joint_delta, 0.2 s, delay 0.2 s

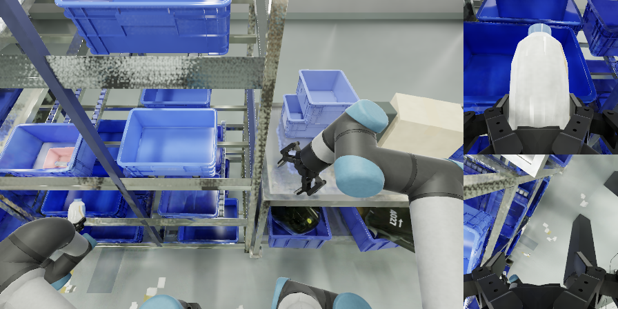R joints -196 -121 111 -82 -67 44, 326 -105 387, 13 37 -92, -84 -46 -30, 85. L joints -122 -14 84 -202 -144 36, 440 826 -117, 90 -9 -43, -7 -100 7, 68. Camera -74 65 946, 66 0 -75, 0 -100 0

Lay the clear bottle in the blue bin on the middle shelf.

R500500500500500500501 L513555421424516428460
